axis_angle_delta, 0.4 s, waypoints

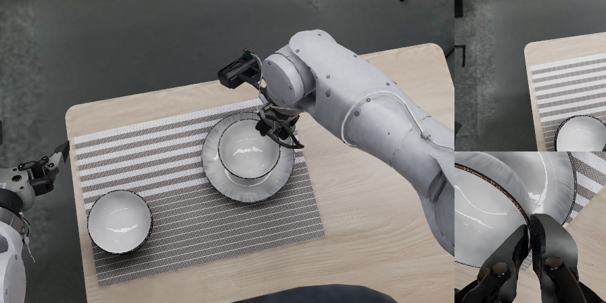R 480 -139 92, -7 13 -99, 47 -87 -15, 2. L 462 253 309, 83 -10 -55, -13 -99 -1, 121. Camera 196 -1 1098, 25 -5 -97, -18 -98 0

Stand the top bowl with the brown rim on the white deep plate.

right position: 0.0 0.0 -1.0; rotation: -0.12 -0.54 0.83 0.8; gripper: 0.0
